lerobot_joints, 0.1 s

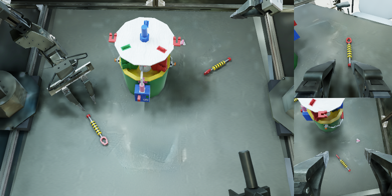R joints -41 -34 24 21 64 -42, 141 -193 319, 10 64 -77, 99 -5 9, 63. L joints 41 9 63 -78 61 162, -15 202 49, -68 -54 -50, -60 80 -5, 33. Camera -374 3 836, 44 2 -90, 3 -100 -1
{"right_j1.pos": -40.6, "right_j2.pos": -33.5, "right_j3.pos": 23.7, "right_j4.pos": 21.3, "right_j5.pos": 64.4, "right_j6.pos": -42.1, "right_grip.pos": 99, "left_j1.pos": 40.9, "left_j2.pos": 8.6, "left_j3.pos": 63.0, "left_j4.pos": -77.6, "left_j5.pos": 61.5, "left_j6.pos": 161.5, "left_grip.pos": 53}

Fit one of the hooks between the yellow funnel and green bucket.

{"right_j1.pos": -44.3, "right_j2.pos": -33.6, "right_j3.pos": 25.1, "right_j4.pos": 25.5, "right_j5.pos": 67.2, "right_j6.pos": -46.2, "right_grip.pos": 100, "left_j1.pos": 38.7, "left_j2.pos": 11.6, "left_j3.pos": 64.6, "left_j4.pos": -79.7, "left_j5.pos": 60.7, "left_j6.pos": 163.2, "left_grip.pos": 55}
